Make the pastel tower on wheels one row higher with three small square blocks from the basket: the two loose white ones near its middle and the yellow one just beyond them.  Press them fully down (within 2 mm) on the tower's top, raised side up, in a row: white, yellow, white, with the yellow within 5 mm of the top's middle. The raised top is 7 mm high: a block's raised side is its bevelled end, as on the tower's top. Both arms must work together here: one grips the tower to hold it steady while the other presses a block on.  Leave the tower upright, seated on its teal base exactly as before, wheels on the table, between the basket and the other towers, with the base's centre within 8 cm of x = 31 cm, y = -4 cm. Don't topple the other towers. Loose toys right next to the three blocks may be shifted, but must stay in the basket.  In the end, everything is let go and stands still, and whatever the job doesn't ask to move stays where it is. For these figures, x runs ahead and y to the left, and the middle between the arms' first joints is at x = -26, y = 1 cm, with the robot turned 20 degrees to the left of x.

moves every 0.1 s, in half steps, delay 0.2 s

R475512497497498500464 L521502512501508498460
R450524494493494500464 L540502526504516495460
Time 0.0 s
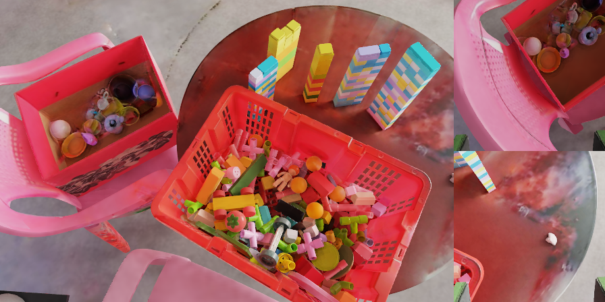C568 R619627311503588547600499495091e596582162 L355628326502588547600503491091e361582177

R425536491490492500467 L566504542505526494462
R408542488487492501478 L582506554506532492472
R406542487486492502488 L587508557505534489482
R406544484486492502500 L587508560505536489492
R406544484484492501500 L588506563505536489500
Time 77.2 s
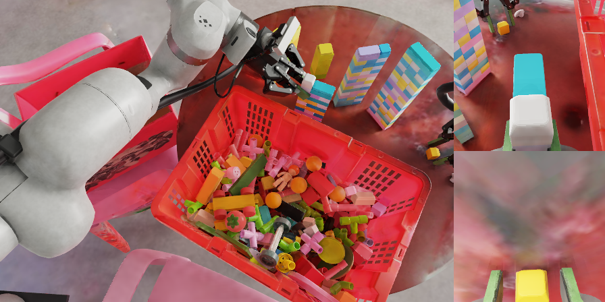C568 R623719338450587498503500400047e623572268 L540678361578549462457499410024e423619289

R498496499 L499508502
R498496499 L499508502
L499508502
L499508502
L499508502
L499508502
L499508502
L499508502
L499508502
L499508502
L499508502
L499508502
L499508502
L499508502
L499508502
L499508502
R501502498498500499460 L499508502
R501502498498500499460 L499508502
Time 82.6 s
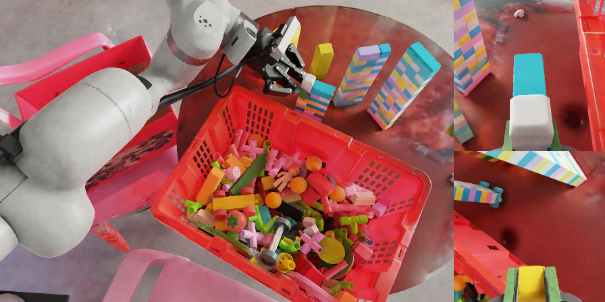C568 R604663330447576538583555506023e591556212 L540678361578549462457499410024e423619289

R436476528544460490490 L499508502
R429482533543460492490 L499508502
R428488539543460492490 L499508502
R426492545541460490490 L499508502
R427498551543462489490 L499508502
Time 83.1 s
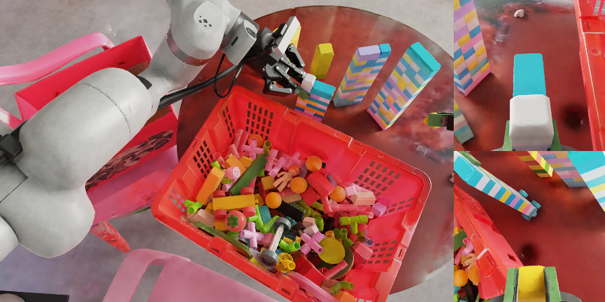C568 R591658334440568542580547537023e592556209 L540678361578549462457499410024e423619289

R426502558543462489490 L499508502
R427506564543462489490 L499508502
R425508567541462488490 L499508502
R425510570541462488490 L499508502
R421510572541462488490 L499508502
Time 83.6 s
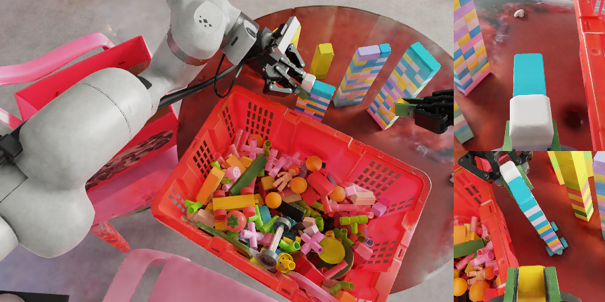C568 R575654339431559542567531567023e595556213 L540678361578549462457499410024e423619289

R420512570541462488490 L499508502
R419520572537468490490 L499508502
R423526570531472491490 L499508502
R438530562523480492490 L499508502
R451536558515488493490 L499508502
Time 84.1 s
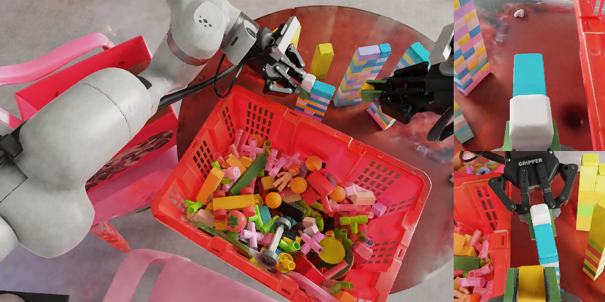C568 R559653347424553538549509587023e597555223 L540678361578549462457499410024e423619289

R462540556512496494490 L499508502
R468540551509498494490 L499508502
R477536542506500495490 L499508502
R482534539505502494490 L499508502
R486532537505504494490 L499508502
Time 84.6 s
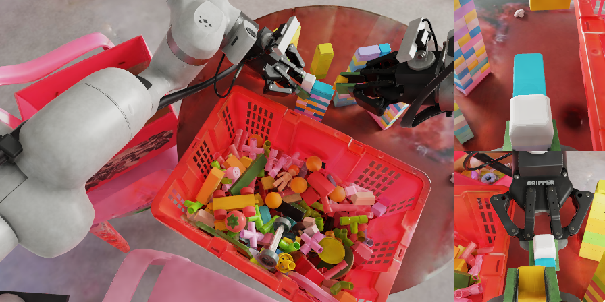C568 R549656353420550535541502591023e597556234 L540678361578549462457499410024e423619289

R485530534503504492490 L499508502
R485530531503504492490 L499508502
R485530531502502494490 L499508502
R488530531504504495490 L499508502
R489530532504504495490 L499508502
